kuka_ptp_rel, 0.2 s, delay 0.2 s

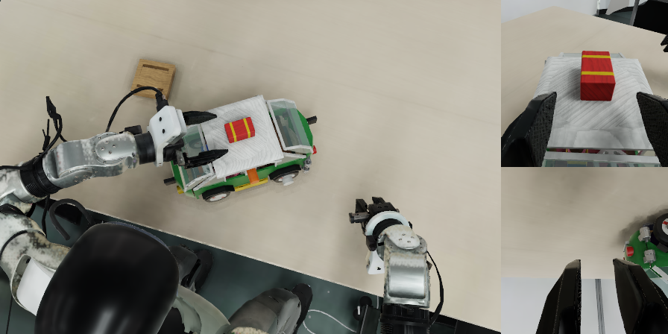R joints -27 -88 14 -7 -104 -51 -20, 311 -243 110, 56 31 -77, -45 89 3, 24. L joints -38 63 -23 -32 -74 33 2, 306 31 181, 61 -75 -25, -77 -63 2, 61. Camera 55 -128 928, 28 11 -95, 36 -93 0

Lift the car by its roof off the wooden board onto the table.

R: PTP_REL {A1 5.59, A2 -4.98, A3 1.05, A4 5.55, A5 1.60, A6 7.04, A7 -6.04}
R: GRIP(23.8)
L: PTP_REL {A1 0.31, A2 0.18, A3 0.04, A4 -0.17, A5 0.03, A6 -0.25, A7 -0.04}
L: GRIP(61.4)
